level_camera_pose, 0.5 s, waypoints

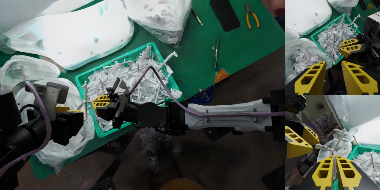R -134 526 62, -97 10 23, 25 53 81, 4. L -185 479 33, 31 84 44, 94 -23 -24, 36. Camera 749, 0 99 17, 100 0 0
R466631266403510523525553581004 L454620258531584544594477476036

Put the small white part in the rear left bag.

R466632266403510524526553581000 L456621262533580550594478475036
